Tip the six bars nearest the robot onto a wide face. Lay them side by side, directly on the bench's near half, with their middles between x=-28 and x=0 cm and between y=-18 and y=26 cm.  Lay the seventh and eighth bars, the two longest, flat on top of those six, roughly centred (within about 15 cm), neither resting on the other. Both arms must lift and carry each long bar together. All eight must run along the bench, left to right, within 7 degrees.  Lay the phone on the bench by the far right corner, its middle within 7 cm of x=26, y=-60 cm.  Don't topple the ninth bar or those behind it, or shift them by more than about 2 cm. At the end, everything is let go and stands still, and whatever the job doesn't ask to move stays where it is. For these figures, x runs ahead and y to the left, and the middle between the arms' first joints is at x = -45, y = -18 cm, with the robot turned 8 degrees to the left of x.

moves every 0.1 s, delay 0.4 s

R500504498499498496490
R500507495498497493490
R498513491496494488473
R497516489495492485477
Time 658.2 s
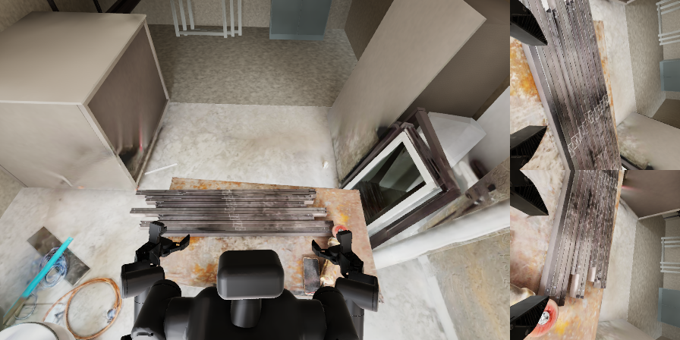C552 R579762362479560577597502525108e573745239 L420762369528559575594497467108e418749249

R496519487495491484466
R496519487495491483476e531476487
R496520487494491483467e533476493
R496519487494491483476
R496519487494491484466
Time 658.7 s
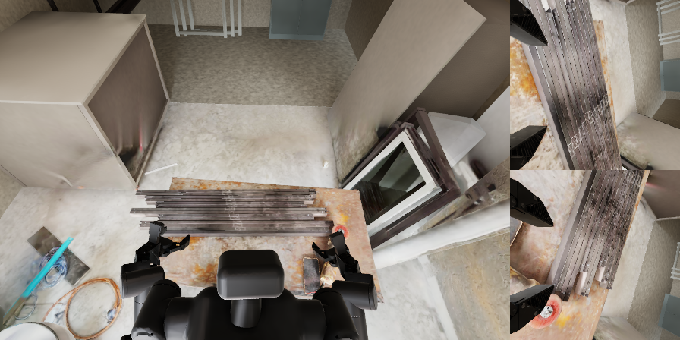C552 R580766359485567573593485533081e580740235 L420762369528559575594497467108e418749249

R496519488494491484476
R497518490494491484468
R496517491494491484478
R497516493491494485486
R497516494488497487500
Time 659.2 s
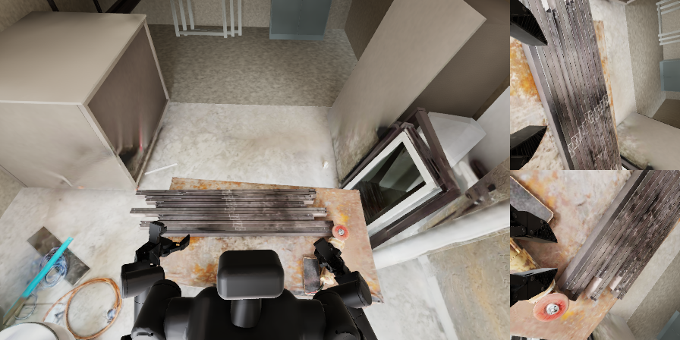C552 R580775354497575566579461547035e595730234 L420762369528559575594497467108e418749249

R498511500488497487500
R499511502488498487500
R499516499485500487500e463546533
R497518496483501485500e457547532
R492515495485500486500e459541525
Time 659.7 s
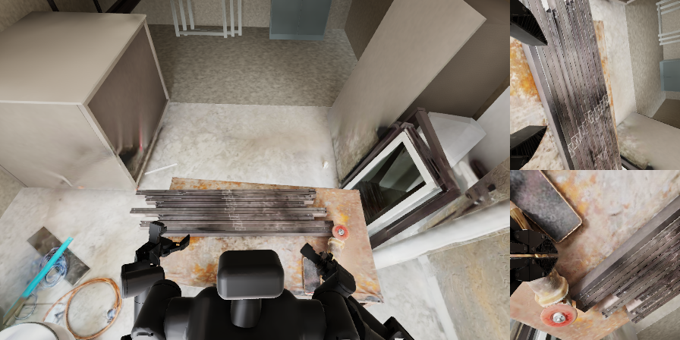C552 R581784349513584553562451561005e608726250 L420762369528559575594497467108e418749249

R491516494484499484500e457539519
R492516493484499485500e455535511
R496515494486501487500e452532499
R501512497491502493500
R503508498494501495500
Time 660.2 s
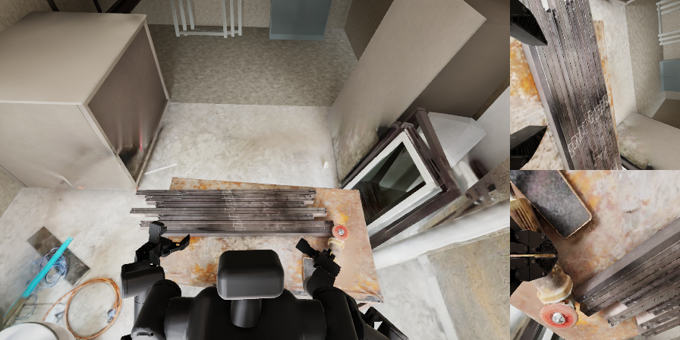C552 R583787351524588542555452569005e600736260 L420762369528559575594497467108e418749249

R503507498494501494500e464514491
R501507498494501496500e465513493
R501505498497501499500
R502502499
hold
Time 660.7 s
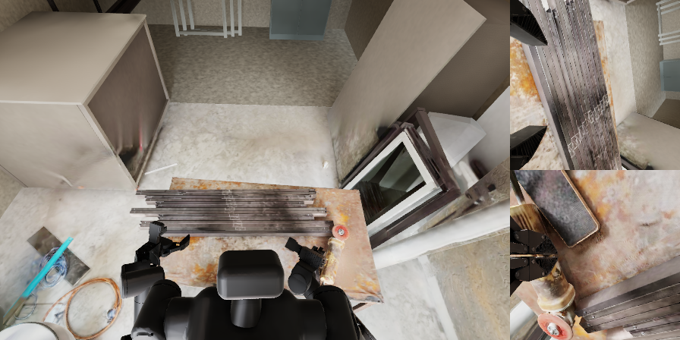C552 R582792349539588527546456577005e583748260 L420762369528559575594497467108e418749249

hold
hold
R503509500
R507518501
R509520501e492502496
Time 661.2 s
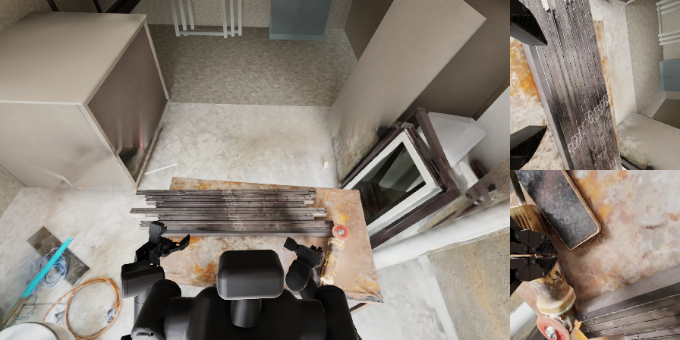C552 R583794349543588523545458578005e575751258 L420762369528559575594497467108e418749249

R509519502e492502497
R507517501
R508515502
R500508502
R493502502
R481500503
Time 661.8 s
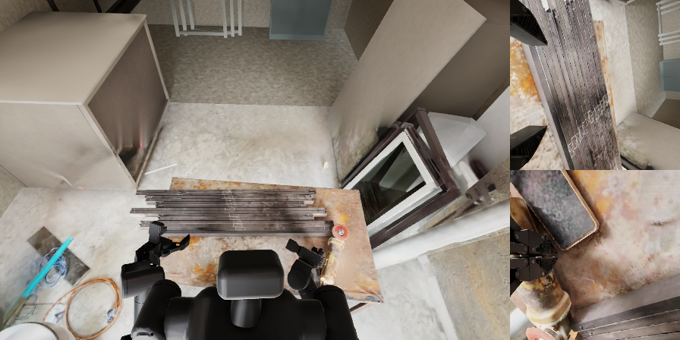C552 R586802351542588523545458579005e573751257 L420762369528559575594497467108e418749249

R472501504
R466502502
R466501500
R466501497
R467501496
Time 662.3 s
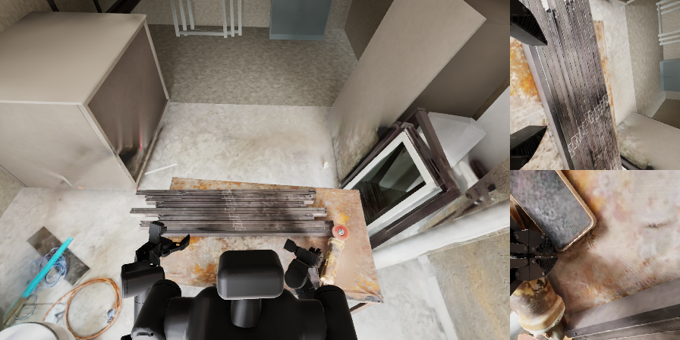C552 R583805352543587523545457578005e569752258 L420762369528559575594497467108e418749249

R470501494e485502502
R474501493e488501501
R487487496500500501507
R496474497500501503507
R501478497504503509518
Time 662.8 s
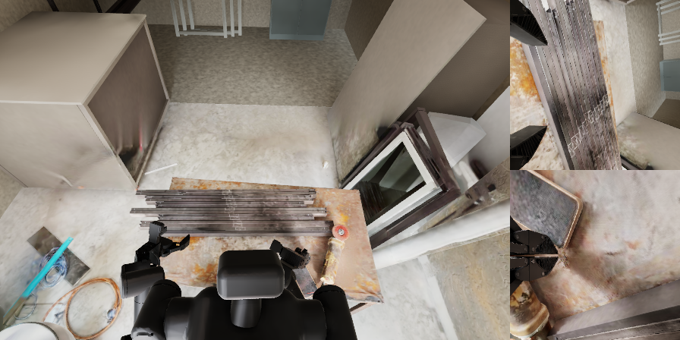C552 R569805351543587523545457578005e559754259 L420762369528559575594497467108e418749249

R500490494507505515514
R499497489507506517522e510495479
R498498487506505517516e512494478
R497499486506505517523
R498498486506506517516
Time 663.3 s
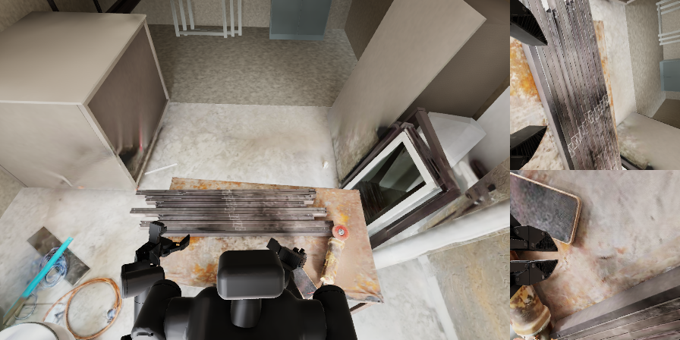C552 R562798348537590523550460577014e558754258 L420762369528559575594497467108e418749249

R497499486506506517523
R498498486507506517516e519485471
R499498485506506517523e512482464
R500497485505505515516
R502498490503504509510
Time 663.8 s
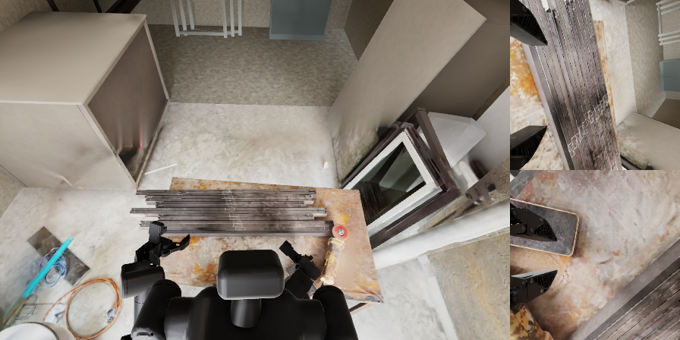C552 R559798342506594532570473566047e566750246 L420762369528559575594497467108e418749249

R502499491503504508516
R499499493504503509513e498486478
R502500490503504509510e502485479
R503499493502503506500
R503499494502503506510
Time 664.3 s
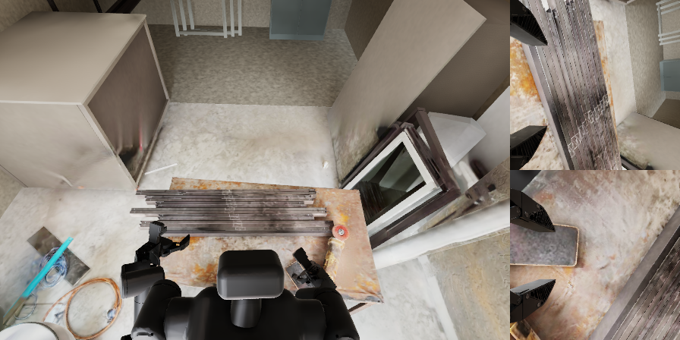C552 R557798337485590541580487558073e567743231 L420762369528559575594497467108e418749249

R500498494503503508509e497488485
R502500493503503508507e501486484
R504500495501501503500
R504501497
hold
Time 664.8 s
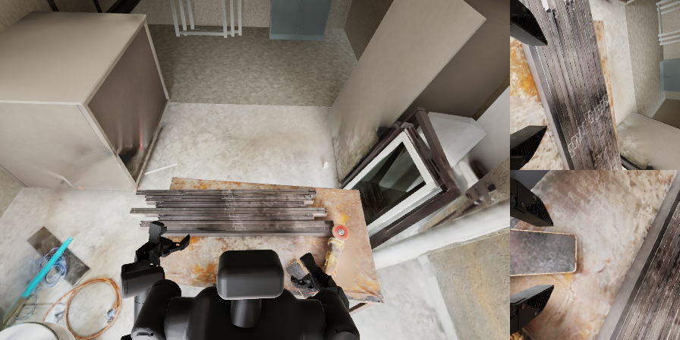C552 R556797334474585546584496554086e564738223 L420762369528559575594497467108e418749249

hold
hold
R498508498501499500500
R497515495501498500500
R498515493e515493497
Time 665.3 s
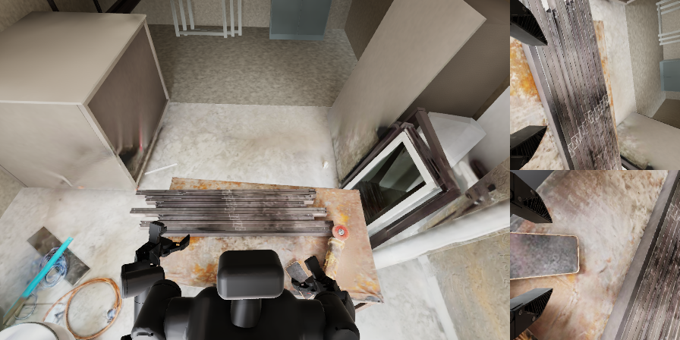C552 R557797332470582549586501552093e565734219 L420762369528559575594497467108e418749249

R500512496e522494500
R500511497
R499511497
R499507499e512498502
R499506499e516497503
R500507498
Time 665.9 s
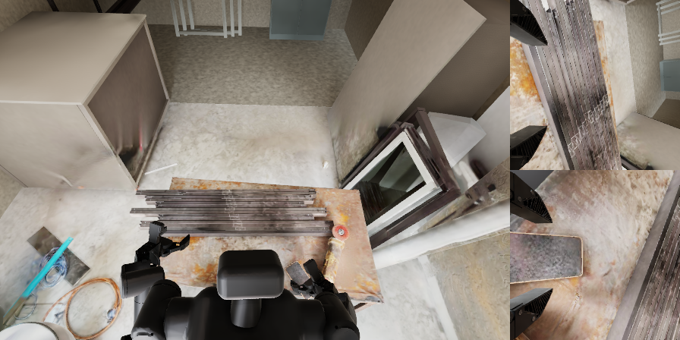C552 R556802332470581549585500553093e569732218 L420762369528559575594497467108e418749249

R499508498
R499507499
R499507500e511499504
R499504501e514498504
R500502499499498500466
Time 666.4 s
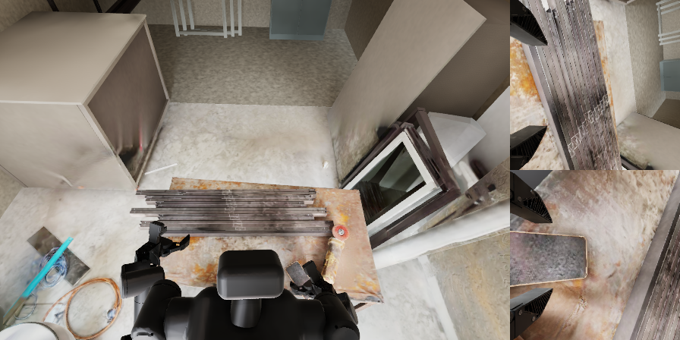C552 R556806331470582549585500553093e574731218 L420762369528559575594497467108e418749249

R500501499499499500466
R500501500500500500472
R500500500500500500484
R500500500500500500484
R500500500500500500484
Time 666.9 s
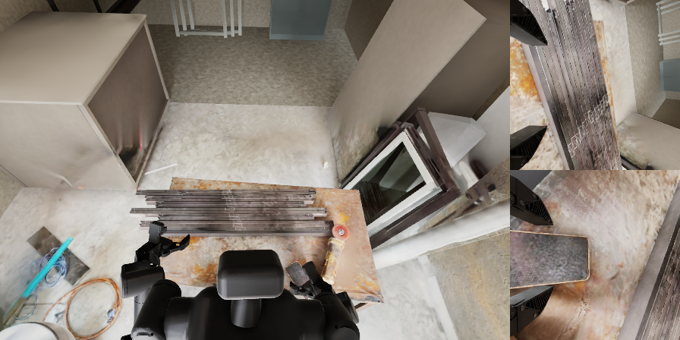C552 R556808331469582548584500554083e577730219 L420762369528559575594497467108e418749249

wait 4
R495498508
R490496517
R484491526
R481486532501501500490
R484467531502504500490
R487450528503506501490e502520533
R492442530503507501490e503522543
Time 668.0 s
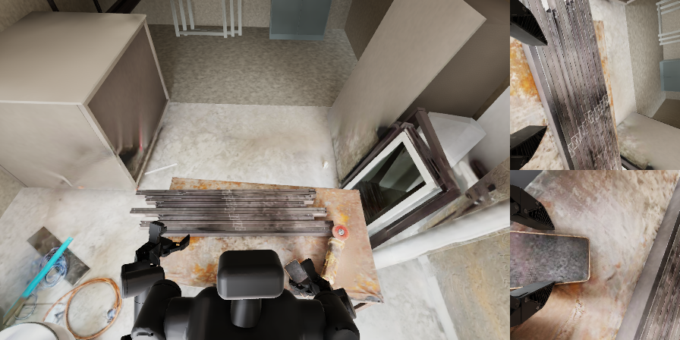C552 R554808333470583547585501553077e577733222 L420762369528559575594497467108e418749249

R496441532503507500490
R506454535506507501490
R503477521502505501490
R509488517498507500490e449522533
R510486521497508500490e450521544
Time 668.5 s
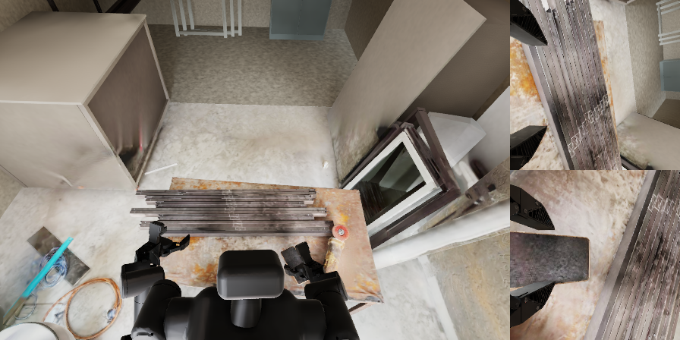C552 R549790346475583549590501544077e577744239 L420762369528559575594497467108e418749249

R508485520498507500490e460516539
R514487524499508500490e472512539
R521492528500509500490e485507537
R529495529501509500490
R521497519501506500490
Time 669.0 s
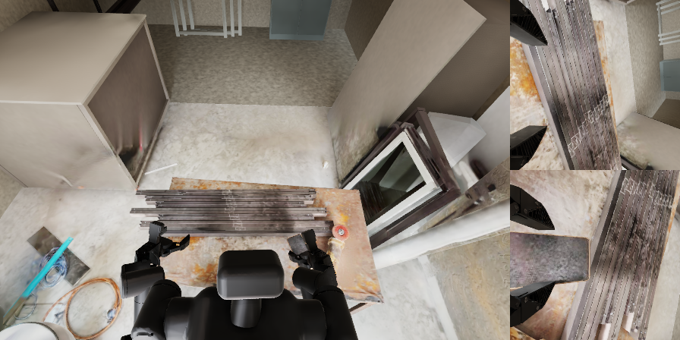C552 R555780355480582554594500535077e566752253 L420762369528559575594497467108e418749249

R521497518501506500490
R525498521500507500490e495501523
R531496525500509500490e494500528
R521497518501506500490
R521497517501506500490
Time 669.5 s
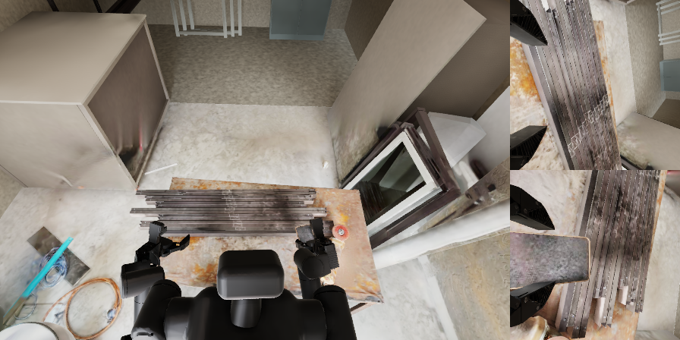C552 R564778365487582555597500523077e560755266 L420762369528559575594497467108e418749249

R525498520500507500490
R530496525501509500490
R521496518501506500490
R520497517501506500490
R526498521500507500490
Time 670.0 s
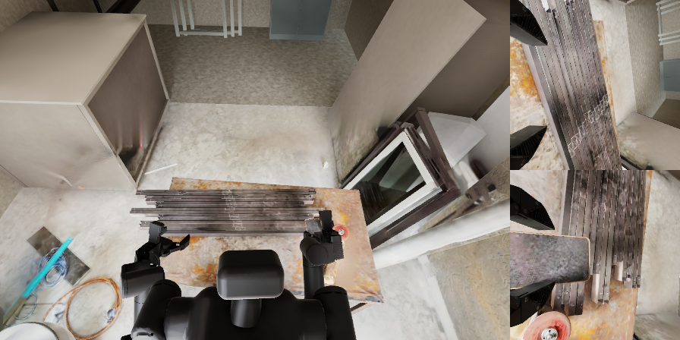C552 R575778374493582556599501512077e559755276 L420762369528559575594497467108e418749249

R530496524500508500490
R521496518501506500490
R520497518501506500490
R524500521500507501490
R529498525501508500490
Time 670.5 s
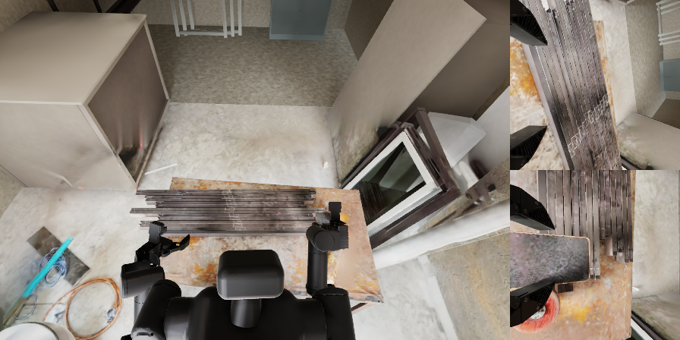C552 R588778384500582557600500499077e560752288 L420762369528559575594497467108e418749249

R519497518501506500490
R516501519501505501490
R522507523501507501490
R526507526501508501490
R516503518501505501490
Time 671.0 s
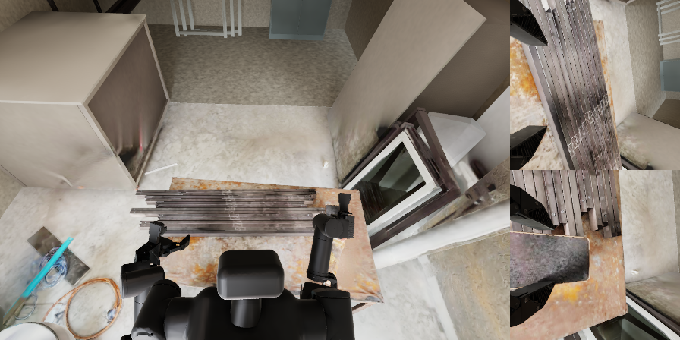C552 R601777394509582556599499485077e559748301 L420762369528559575594497467108e418749249

R515506518501504500490
R518513522500505500490
R521515524500506501490
R514508518501504501490
R512511518501504501490
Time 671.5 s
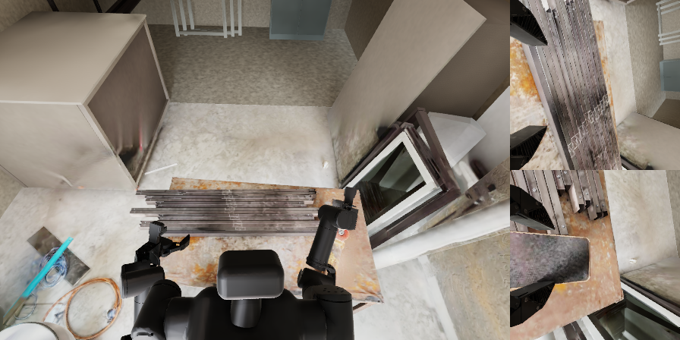C552 R610780403514582556597500476077e557743310 L420762369528559575594497467108e418749249

R515517522501504500490
R516520524500505501490
R512512517500504501490
R510512518501503501490e517488508
R515518521501505500490e523484510
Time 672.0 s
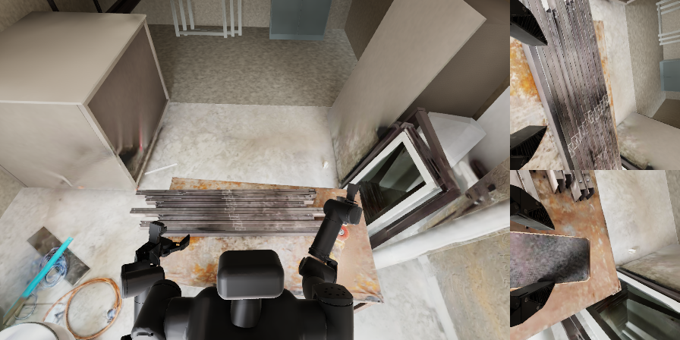C552 R620789414519582554594500467077e559737318 L420762369528559575594497467108e418749249

R516517515500504499490
R507513513
R505514510
R503516505
R501515502
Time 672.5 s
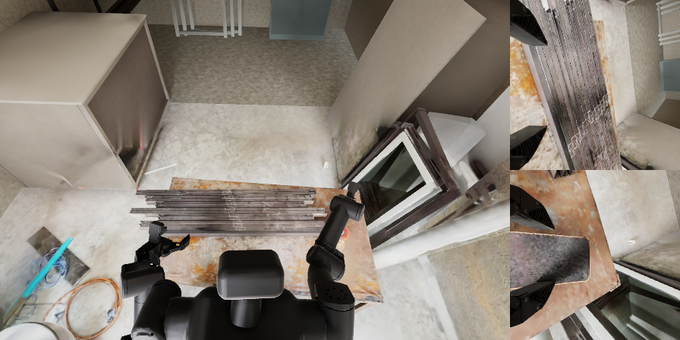C552 R627799422524582552591500459077e566729325 L420762369528559575594497467108e418749249

R500510502
R500505502
R501499502501501500517
R500499501500501500517e506502496
R500497501500501500515e506503496
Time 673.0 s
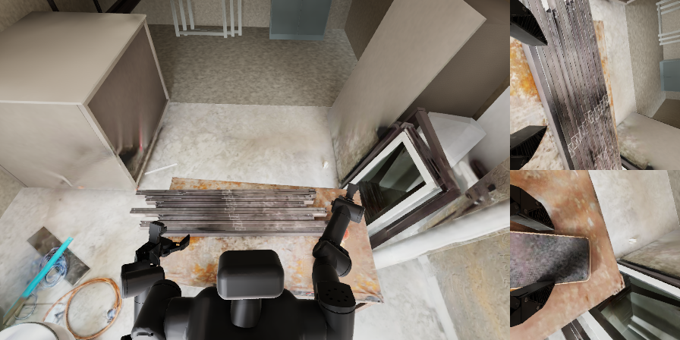C552 R628807425524582552591500459077e570725327 L420762369528559575594497467108e418749249

R504496498499499499507
R500482498
R499469497
R499477501
R499493502
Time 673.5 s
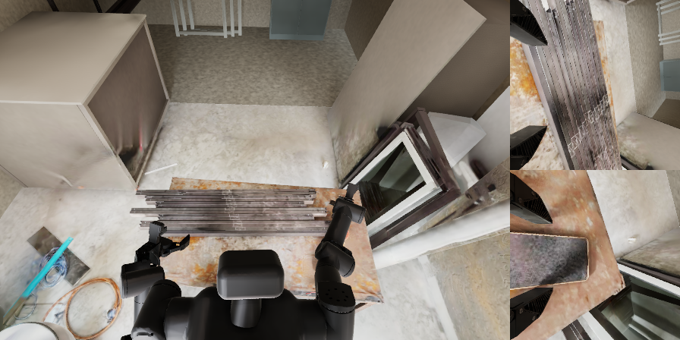C552 R628807426524582552591500458093e572725326 L420762369528559575594497467108e418749249

R498502499
hold
hold
hold
hold
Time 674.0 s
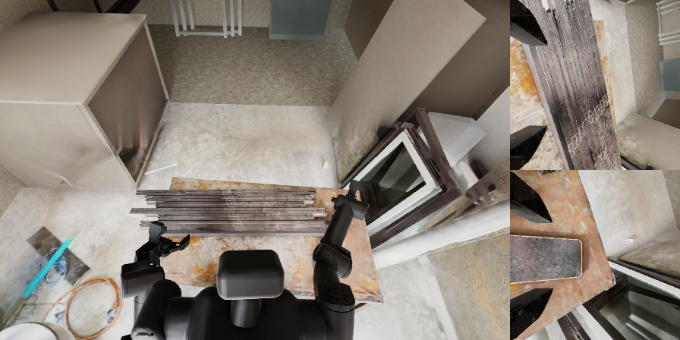C552 R628799425524582552591501458093e570727325 L420762369528559575594497467108e418749249

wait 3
R497485497500495497500
R495471494501489495500
R498477497501492495500
R499480493500492495500
R492473491501488495500e518515477
R497472491501489494500e520512476
R492481488500487493493 Le493497498
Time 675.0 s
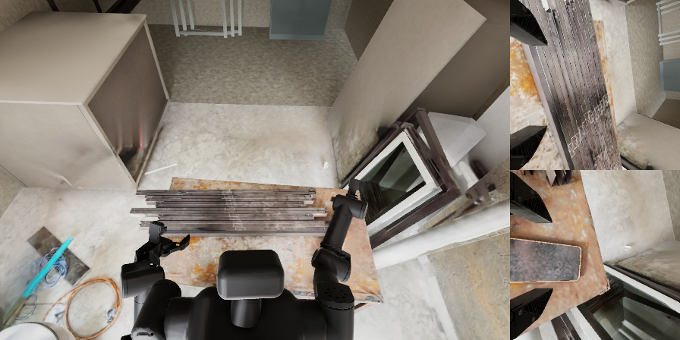C552 R626793424521581555594499465093e570730323 L420762369528559575594497467108e418749249

R485483487501484492493 Le492497497
R483489485501482491488 L497501499
R484495484501482491491
R481499484501482491489 L509503501501504504493
R478501483500482492492 L519506503502508507493
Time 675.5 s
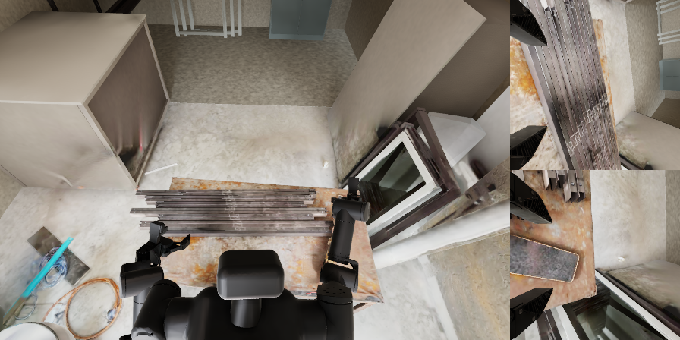C552 R621780420516578560599491486091e578736311 L421762369529559575594497467108e417748249

R476502483500482492489 L530511503501512510484
R477501484501482492492 L534513504501514511487e474489501
R476502483501482492489 L537513504502515511482
R477502482500482492493 L536513503502514512488
R477502482500482493490 L536513503502514512483
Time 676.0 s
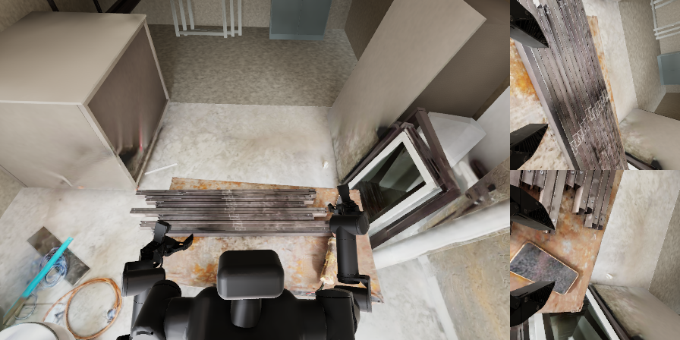C552 R612778413507575566596478515077e586742296 L424762370529559575592503462105e415747247

R477502483501482493493 L537511505502515511488
R478502483501482492489 L536512505502515511483
R478502483501482492492 L536511506503514512488
R477501483501482493489 L536511505503514512483
R477501482500482493492 L536510505502515512488
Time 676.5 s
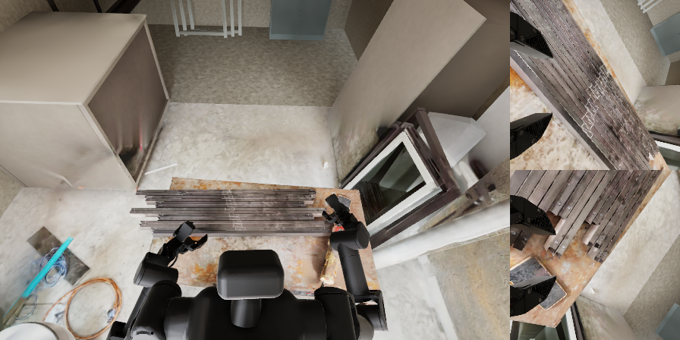C552 R600777406496573568583465544063e594741281 L440768372533563570578523442082e402742251

R478500483501482492489 L535510506502515512482
R478500484501482492492 L535510506503514512487
R479502484501483492489 L535511506503514512483
R479503485501482492493 L536511505502515512488
R479506485501482493490 L532511506502514512483
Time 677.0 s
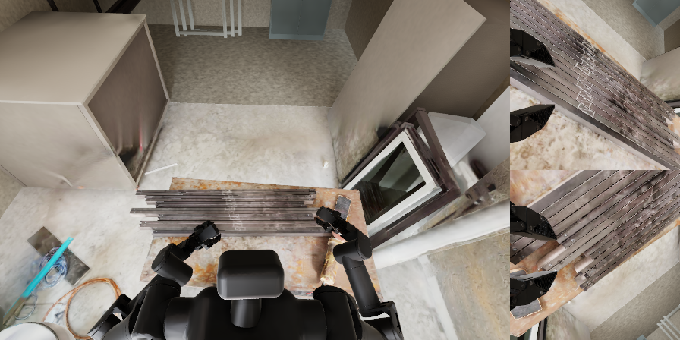C552 R587777397483573566559454566049e601737269 L457774375536568564555540426058e392739268

R481507487501482492493 L530511506503514512488
R479515487500486493492 L524513505502511509490
R477519488500490496495 L519514504502508506495
R476520488500492497500 L514513503501505505500
R483515491500494497500 L511511502500504503500
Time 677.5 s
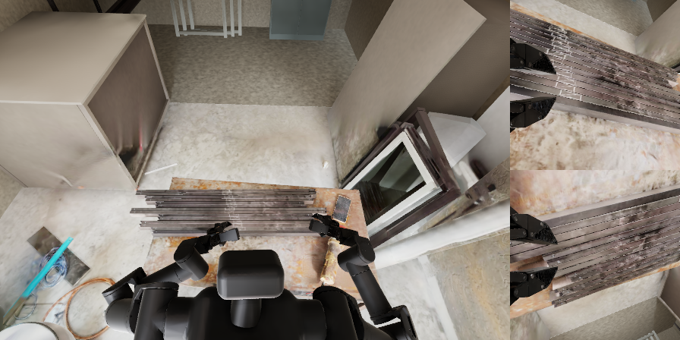C552 R575778390472574561528446579035e607730264 L474779378536574558525552418036e392736290

R486512494500495498500 L508510502501504503500
R489510496500496499500 L506511502501503503500
R492509497500497499500 L506510501500502502500
R494508499501497499500 L505507501500502501500
R495506499 L503506501501502501500
